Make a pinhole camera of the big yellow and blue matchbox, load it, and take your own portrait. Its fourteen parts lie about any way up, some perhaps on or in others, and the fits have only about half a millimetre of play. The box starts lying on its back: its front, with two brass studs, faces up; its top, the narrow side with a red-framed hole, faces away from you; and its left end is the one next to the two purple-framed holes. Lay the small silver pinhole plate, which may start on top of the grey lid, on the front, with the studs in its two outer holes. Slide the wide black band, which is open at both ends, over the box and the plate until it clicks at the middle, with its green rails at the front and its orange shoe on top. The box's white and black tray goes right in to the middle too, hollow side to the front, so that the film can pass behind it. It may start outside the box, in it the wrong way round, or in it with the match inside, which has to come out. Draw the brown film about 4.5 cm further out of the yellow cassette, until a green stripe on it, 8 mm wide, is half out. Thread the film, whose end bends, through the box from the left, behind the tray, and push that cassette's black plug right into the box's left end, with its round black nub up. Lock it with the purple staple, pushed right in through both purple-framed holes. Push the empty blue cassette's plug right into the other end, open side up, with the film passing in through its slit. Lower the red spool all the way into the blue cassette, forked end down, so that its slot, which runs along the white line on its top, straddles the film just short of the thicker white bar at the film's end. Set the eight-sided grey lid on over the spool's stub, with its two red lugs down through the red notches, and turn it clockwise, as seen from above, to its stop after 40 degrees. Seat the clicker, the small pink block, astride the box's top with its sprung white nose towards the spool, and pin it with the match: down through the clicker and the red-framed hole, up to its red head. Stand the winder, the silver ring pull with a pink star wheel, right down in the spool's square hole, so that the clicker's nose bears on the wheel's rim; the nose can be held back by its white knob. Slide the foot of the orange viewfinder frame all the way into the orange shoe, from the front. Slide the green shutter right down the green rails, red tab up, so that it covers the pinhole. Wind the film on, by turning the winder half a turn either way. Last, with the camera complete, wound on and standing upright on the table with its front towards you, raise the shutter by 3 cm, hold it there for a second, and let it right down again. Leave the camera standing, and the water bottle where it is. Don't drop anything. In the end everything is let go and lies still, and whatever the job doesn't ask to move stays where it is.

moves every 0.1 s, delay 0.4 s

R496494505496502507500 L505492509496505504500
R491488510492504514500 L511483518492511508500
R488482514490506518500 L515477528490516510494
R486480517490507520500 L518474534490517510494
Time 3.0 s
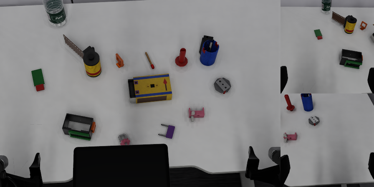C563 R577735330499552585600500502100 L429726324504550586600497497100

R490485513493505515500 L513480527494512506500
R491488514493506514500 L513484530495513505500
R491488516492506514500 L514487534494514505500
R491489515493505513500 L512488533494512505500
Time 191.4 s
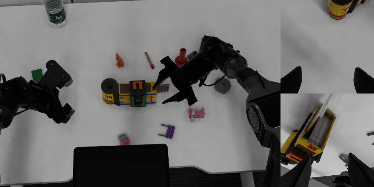C563 R513762379444582491559533427045 L446753367529590532574500433064

R497503489513477494500 L468486476499475498500
R498503490513476494500 L468486476499475498500
R498503490512476495500 L478493483499483499500
R498503490512476495500 L489500491499491499500
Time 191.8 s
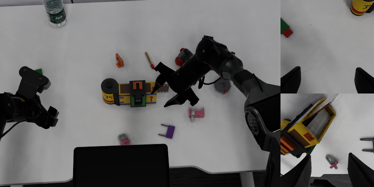C563 R512762375450586490576539448046 L435746361519589542590501457068

R499503491512476495500 L497504496498497500500
R499503490512476494500 L500504498
R500504491511476494500 L500504499
R500505490511476494500 L500504499
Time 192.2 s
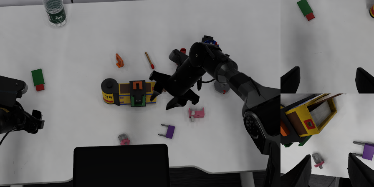C563 R512763373456589490587540470045 L428742355511588546597500476069

R500505491510475494500 L500503499
R500504491510475494500 L500503500
R501504491510475494500
R501504491509475494500
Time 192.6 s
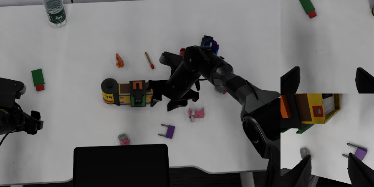C563 R513763370464593491593536500046 L427742355511588545598500478069

R501505491509475494500
R501505491508475494500
R502506491508475494504
R503506491508474493500
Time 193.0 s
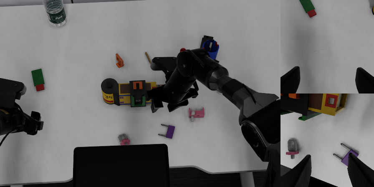C563 R513763368471595492592530524045 L427743354511589545598500478069

R503508491507474493500
R503509492506474492500
R504509492506474492500
R505510491505474492500
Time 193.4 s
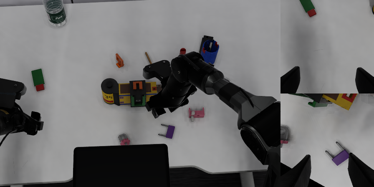C563 R514764366478597494584522550047 L427743354511589545598499478069

R505510491504474492500
R504509491504474492500
R504509492504474492500
R505509492504474492500
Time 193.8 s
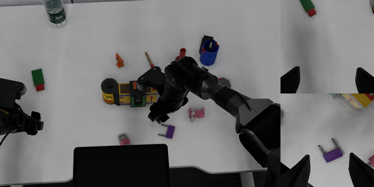C563 R516766364488599497567511574048 L427743354511589545598499478069

R505510493502480493500
R504510493501485495500
R503510494500489496500
R503511493499491496500
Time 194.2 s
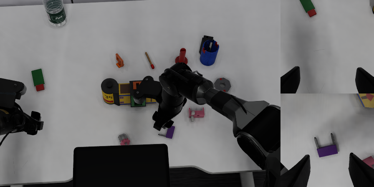C563 R518768362497600499546502589048 L427743354511589545598499478069

R503511494499491496500
R502512494499492496500
R501511495499494497500
R500509496499495498500
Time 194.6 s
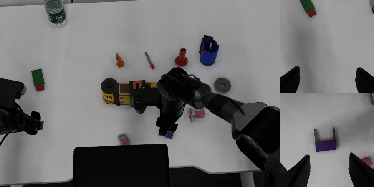C563 R520769360501600500535500594048 L427743354511589545598499478069

R499507496499496499500
R499507497499497499500
R499507497499497499500
R499507497499497499500
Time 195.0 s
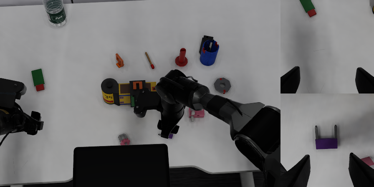C563 R521770360504600499531499595048 L427743354511589545598499478069

R499505497
R499503499
hold
hold
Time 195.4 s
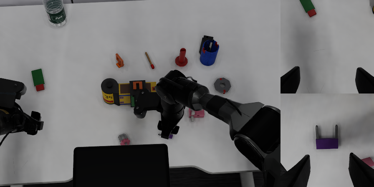C563 R521771359505600499529500596048 L427743354511589545598499478069

hold
hold
R499509501501500501500
R499517502502499501500
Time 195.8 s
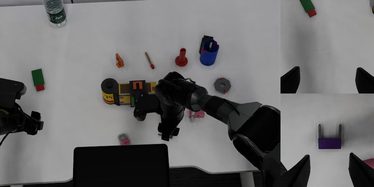C563 R521772358506600498528500596048 L427743354511589545598499478069

R500517501
R500516501
R499513501
R499512501
R500511501
R500510501
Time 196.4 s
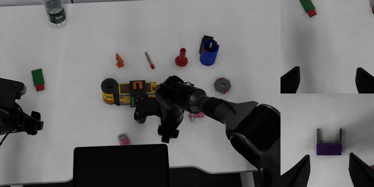C563 R521777359505600499527499596048 L427743354511589545598499478069

R500509500
R500509500
R501508500
R501505500
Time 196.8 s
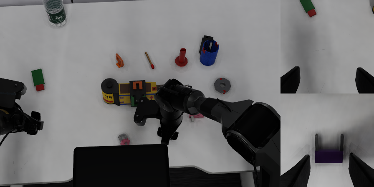C563 R521781359505600500526499597048 L427743354511589545598499478069

R500502500
hold
hold
R501501500501501500477
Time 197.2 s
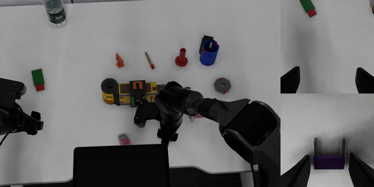C563 R521783359505600500526499597048 L427743354511589545598499478069

R500500500501501500477
R500500500500500500488
R500500500500500500490
R500500500500500500490
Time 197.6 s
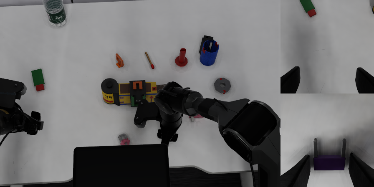C563 R521783359505600500526499597043 L427743354511589545598499478069

R500500500500500500490
R500493500
R500485500
R501479499
R500473500
R499479500
R499486500
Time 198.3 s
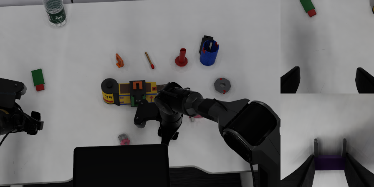C563 R521783359505600500526499596037 L427743354511589545598499478069

R500492500
R500493500
R499493500
R499493499
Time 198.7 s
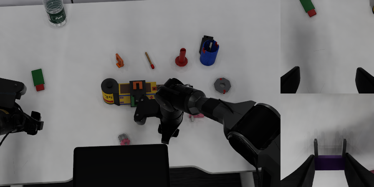C563 R521778359505600501527498596037 L427743354511589545598499478069

R499495500
R499497500
hold
hold
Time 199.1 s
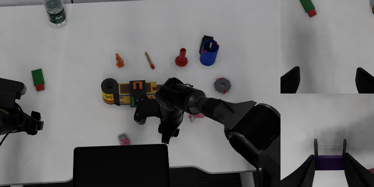C563 R521777359505600501527498596037 L427743354511589545598499478069

hold
hold
R493498499498506505490
R486495499496512509490
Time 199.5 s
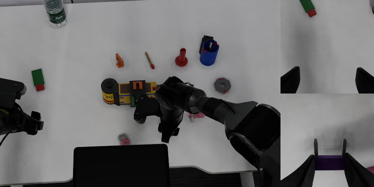C563 R521776359505600501526498596037 L427743354511589545598499478069

R479491501495517513490
R476487505495519514490
R476485507495520515490 L505485500508501499500
R476484508495521515490 L509471500516501498500
R478484508494520514490 L519465506520502494493
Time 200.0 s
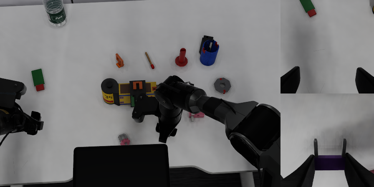C563 R517775358498600497533503594037 L427743354511589545598499478069

R479484508494519514490 L528466513520503490493
R484488507495515511490 L526475513515503491500
R485488507494514510490 L528475513514503489494
R484487508494515511490 L530474513515502488495
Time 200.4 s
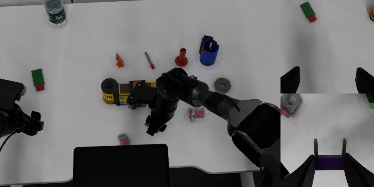C563 R509770360481598493550515585037 L429737355512583555597501477066

R487489508495513509490 L527476511513502489500
R487490508494514510490 L528474511513502487494
R485488510493515511490 L530471511513501485494
R487490509494513509490 L526474509512501486500
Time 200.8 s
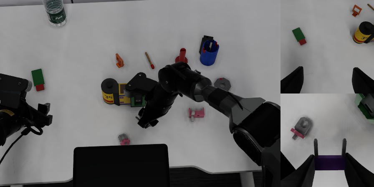C563 R502766361468594491559527576037 L438730360523571566596495472058

R487490510493514509490 L528476510511500485493
R487490511492515510490 L532477512510500483493
R489492511492513509490 L528481511508500485500
R488491512491514510490 L528484513505497483492
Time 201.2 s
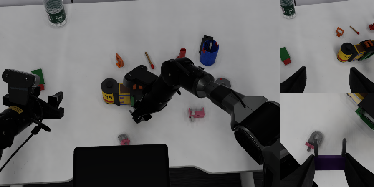C563 R498761363457590490565538566037 L448723364533558574594487469053

R486489514490516512490 L531488514503494480492
R485487516488517513490 L535490513502492477487
R485485518487518514490 L534491511501490475491
R486485519487518514490 L532495507500489476487
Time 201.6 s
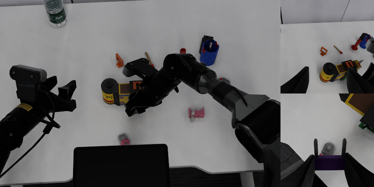C563 R494758365449585490568548555037 L456717367541545579591476466044

R487485519487518514490 L532498504499489476491
R489485519488516512490 L525512502497488483494
R492485519490514511490 L519526500494486489500
R494486518491512510490 L514533500493486494500
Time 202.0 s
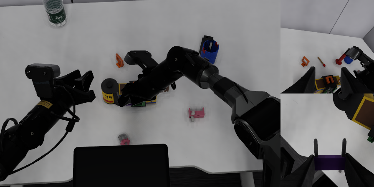C563 R488752370434575491568565535037 L470716372545532583584454472026

R496491514493509507490 L507525500494489497500
R497493512494508506490 L503521501496493500500
R498494511495507506490 L502519501497495502500
R499494511495506505490 L502519501497497503500
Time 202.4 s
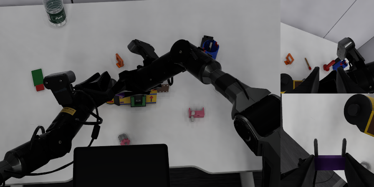C563 R484746374424565494563576518037 L479723372538530587580441486021

R499495511496506505490 L502517500497497503500
R500497510496505504490 L501514500497498503500
R500498509496505503490 L501511500498498502500
R500499508496504503490 L500509500498498502500
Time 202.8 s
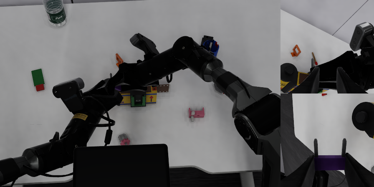C563 R482743377420560496559580510037 L480730372532535588581442494021

R501499508497504502490 L501508501
R501499508497504502490 L501507501499499502500
R501499508497504502490 L501507501499499501500
R501500507497504502490 L501504500
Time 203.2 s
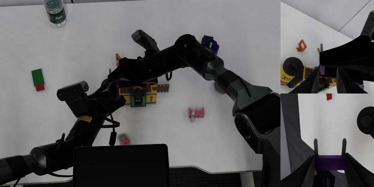C563 R481741378418557497557582507037 L481735372529539588583444497021

R501502506497503502490
R502503505498503501490
R502503505498502500490
R502504505
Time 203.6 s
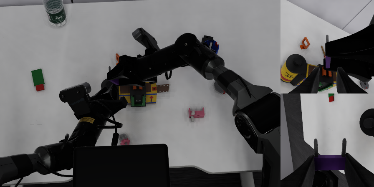C563 R481739379417555498555583505037 L481738372527541587584446499021

R502504504
R501502503
hold
hold
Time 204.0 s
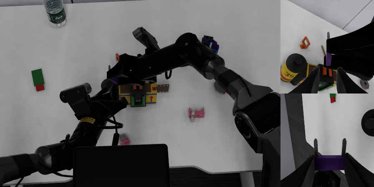C563 R481739380416555498555584503037 L481738372527541587584446499021

hold
hold
hold
L502502508499499500500
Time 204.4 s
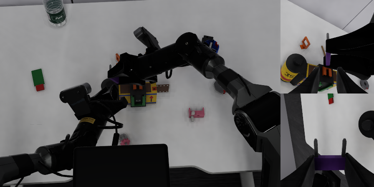C563 R481740380416555498555584502037 L481737372527540587584446499021

L504504513498498500500
L505504515
L506503514
L506504512
L506503511
L505501508
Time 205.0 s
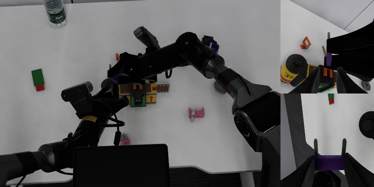C563 R481740381416555498555584502037 L481739374525542587584446501021

L505501507
L505501508
L505502509
L505502509
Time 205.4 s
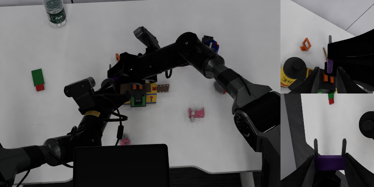C563 R481740381416555498555584502037 L482740378525542587584446502021

L504501506
L503499504
L502499502
L502498502
